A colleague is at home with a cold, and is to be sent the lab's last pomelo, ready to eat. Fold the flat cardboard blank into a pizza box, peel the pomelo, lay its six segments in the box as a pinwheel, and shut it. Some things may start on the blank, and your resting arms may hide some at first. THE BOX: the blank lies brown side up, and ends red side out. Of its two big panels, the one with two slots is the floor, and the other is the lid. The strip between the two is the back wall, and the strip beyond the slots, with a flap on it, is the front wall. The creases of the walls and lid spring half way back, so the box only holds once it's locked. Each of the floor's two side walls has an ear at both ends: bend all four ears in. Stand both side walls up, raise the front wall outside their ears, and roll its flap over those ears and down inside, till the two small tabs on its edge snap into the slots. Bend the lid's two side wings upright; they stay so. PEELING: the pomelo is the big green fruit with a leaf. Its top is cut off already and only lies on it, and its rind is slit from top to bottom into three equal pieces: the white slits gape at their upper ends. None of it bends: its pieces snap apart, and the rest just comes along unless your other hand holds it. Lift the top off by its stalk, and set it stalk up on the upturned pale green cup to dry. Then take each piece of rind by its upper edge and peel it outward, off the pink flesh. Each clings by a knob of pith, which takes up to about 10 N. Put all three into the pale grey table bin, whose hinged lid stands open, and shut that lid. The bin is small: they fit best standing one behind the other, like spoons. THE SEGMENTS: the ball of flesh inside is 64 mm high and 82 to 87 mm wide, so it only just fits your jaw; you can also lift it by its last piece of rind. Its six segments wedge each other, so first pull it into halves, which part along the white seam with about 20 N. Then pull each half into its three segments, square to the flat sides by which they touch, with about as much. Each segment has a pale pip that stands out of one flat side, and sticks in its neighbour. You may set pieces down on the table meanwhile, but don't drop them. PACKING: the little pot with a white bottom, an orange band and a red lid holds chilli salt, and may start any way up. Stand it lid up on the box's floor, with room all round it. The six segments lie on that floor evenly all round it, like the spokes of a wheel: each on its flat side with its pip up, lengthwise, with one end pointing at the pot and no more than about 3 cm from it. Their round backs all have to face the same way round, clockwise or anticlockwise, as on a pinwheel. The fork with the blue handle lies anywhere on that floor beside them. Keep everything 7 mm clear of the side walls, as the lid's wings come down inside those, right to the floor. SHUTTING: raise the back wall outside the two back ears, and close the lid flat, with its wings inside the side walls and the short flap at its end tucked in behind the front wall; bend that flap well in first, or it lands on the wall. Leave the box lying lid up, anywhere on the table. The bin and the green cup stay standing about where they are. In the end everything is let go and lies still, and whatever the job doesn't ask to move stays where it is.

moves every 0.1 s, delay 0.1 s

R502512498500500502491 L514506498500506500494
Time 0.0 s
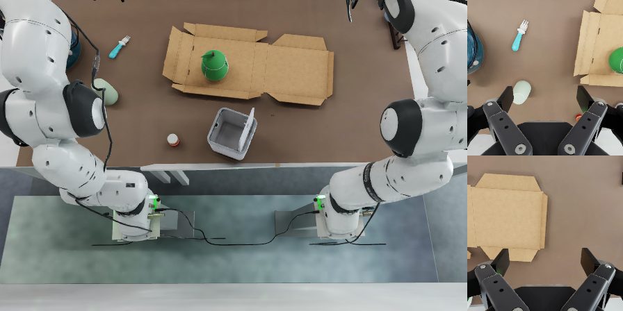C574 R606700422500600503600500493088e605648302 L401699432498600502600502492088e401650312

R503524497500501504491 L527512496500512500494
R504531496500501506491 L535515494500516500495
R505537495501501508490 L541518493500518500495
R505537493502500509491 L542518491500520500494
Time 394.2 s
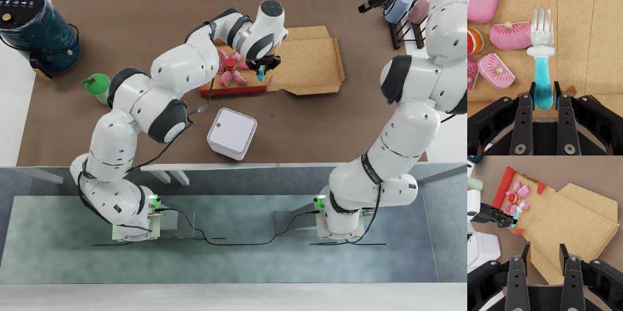C574 R612721440429570494558563552039e618664334 L528773409499600500600501502027e446675328

R500498502 L500526502
R500498502 L500525502
R500498502 L499523501
R500499502 L499520501
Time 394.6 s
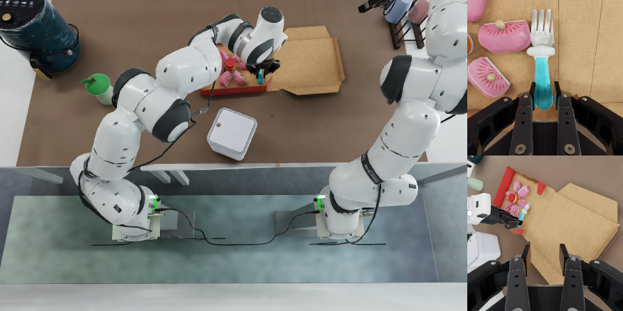C574 R612721440429570494558563552039e618664334 L528779409499600499600501502027e447677329

R500499502 L498516501
L498511500
L498506500
L498503500
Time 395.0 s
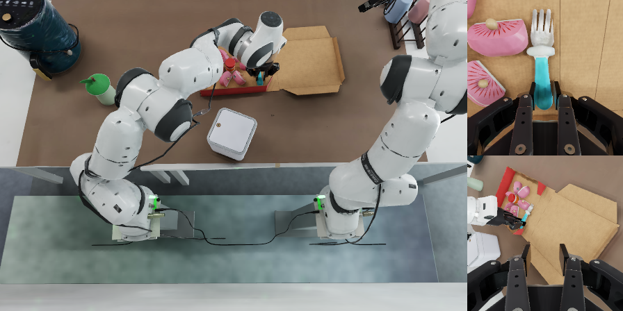C574 R613720440429570494558563552039e618664334 L528784410498600499600502502027e448679330

L498502500
L498502500
L498502500
L498502500500500499514
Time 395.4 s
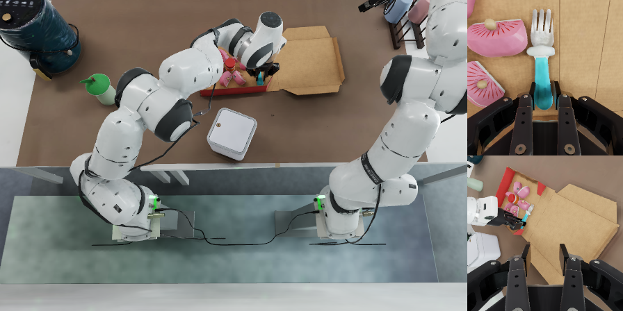C574 R613720440429570494558563552039e618664335 L528784410499600500600501502027e448679330

L497501499500500499509
L497501499500500499509
L497500498
L498499498
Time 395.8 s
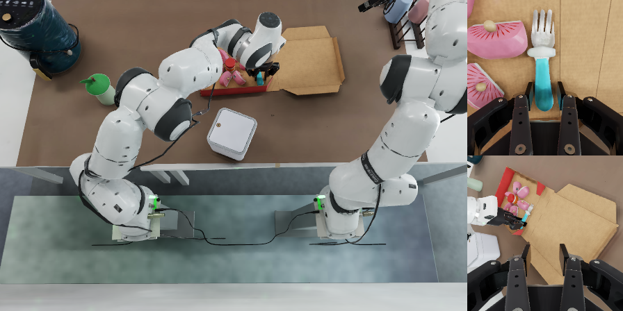C574 R613720441429570494558563552039e618665335 L528784410500600500600500503036e448679330

L498498497
R499499499 L499497497
L498497498
L498497498
L498497498
L498497498
L498497498
L498497498
L498482498
L499468498
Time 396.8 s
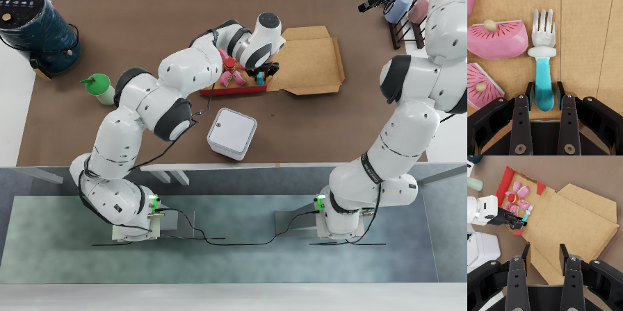C574 R612720441429570494558563552039e618665335 L528784410500600500600500503036e447677330

L499456498
L497462497
L500461496499503502500
L503461496499505503500
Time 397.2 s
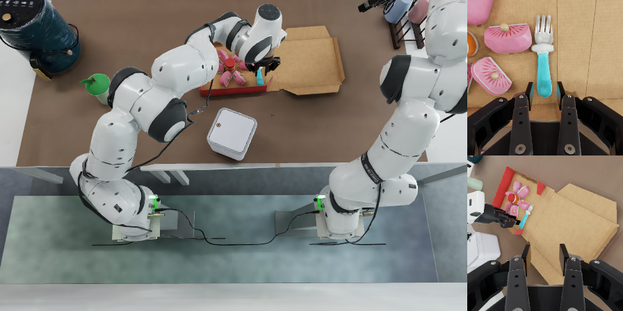C574 R612720441429570494558563552039e618665335 L528773410501600501600499503036e445674328

L506462497500506503500
L514470494502513505500
L520479491503520507500
L526489487504524508500
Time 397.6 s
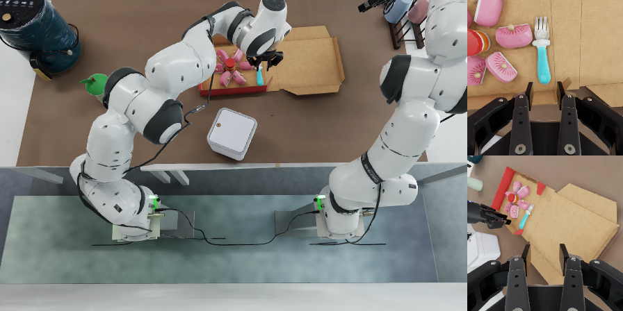C574 R612720441429570494558563552039e618665335 L529761408498600503600502494036e444672325

L530495487504526509500
L531499488504527509500
L531501491504527510500
L531502492504527510500
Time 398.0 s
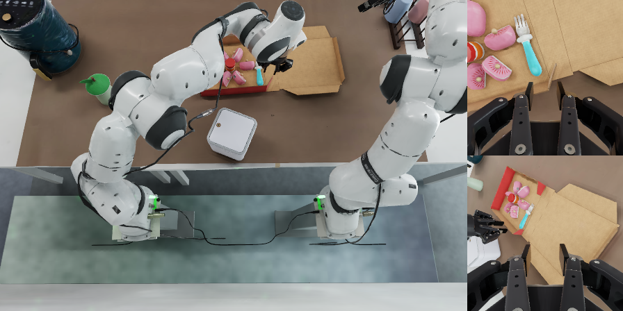C574 R612720441429570494558563552039e618665335 L536759403493599508596509472036e447673323

L531501493504526509500
L532500492504526509500
L531500492504527509500
L531499491505527510500
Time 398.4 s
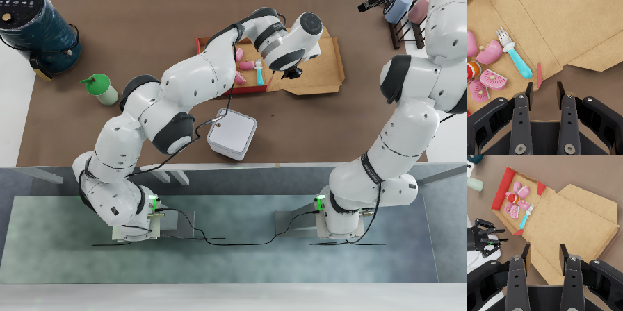C574 R612720441429570494558563552039e618665335 L544758399489598516584518449036e452676322

L531500491505527510500
L531500490505526510500
L532500490505526510500
L531500490505526510495
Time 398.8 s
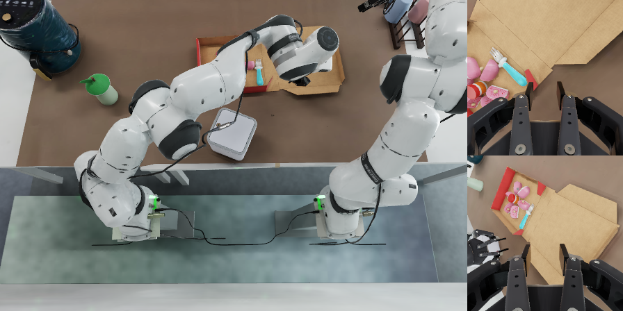C574 R612720441429570494558563552039e618665335 L552756395486596525566528430036e457679319

L531500490505526510495
L531500489504526510495
L531499489504526510500
L531501489505526510500
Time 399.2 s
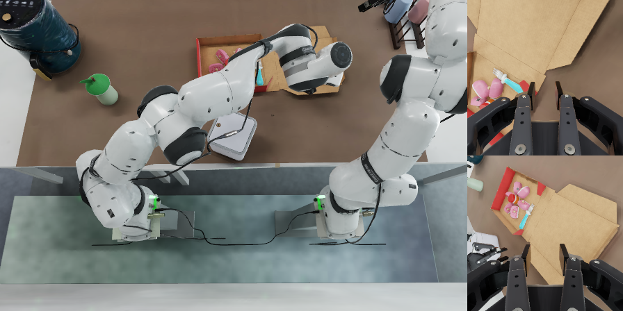C574 R612720441429570494558563552039e618665335 L561755390487593534540537416031e461682316

L531503489505526510500
L529514489505524509500
L528523491505522508500
L521522496503516506500
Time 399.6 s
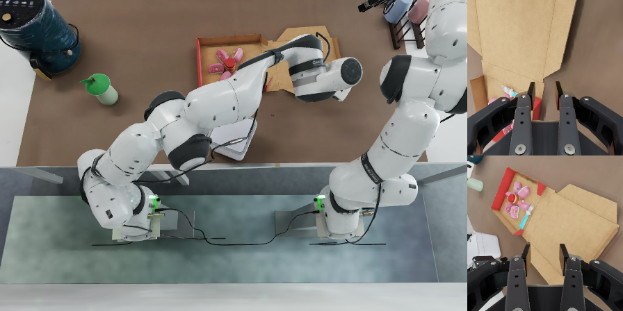C574 R612720441429570494558563552039e618665335 L567756386488590541519543411031e464685314

L514526499502510504500
L509526502501506502500
L507525503501504502500
L505520503501503502500
